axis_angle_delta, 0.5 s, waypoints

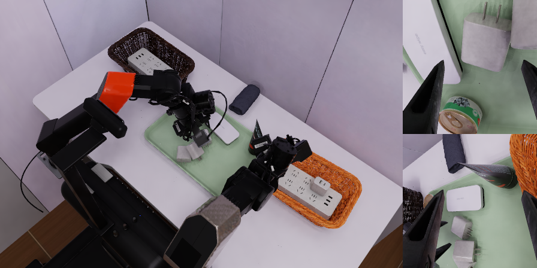R 364 -264 221, 77 35 -53, -14 -72 -68, 62. L 337 -21 77, 31 -19 -93, -86 37 -36, 62. Camera -163 -492 1115, 40 37 -84, 68 -74 0

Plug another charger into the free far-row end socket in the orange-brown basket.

right position: -1.4 1.1 1.8; rotation: 0.62 -0.59 0.52 4.3; gripper: 6.3
left position: 0.0 -0.1 -1.1; rotation: 0.59 -0.06 -0.80 4.1; gripper: 6.2
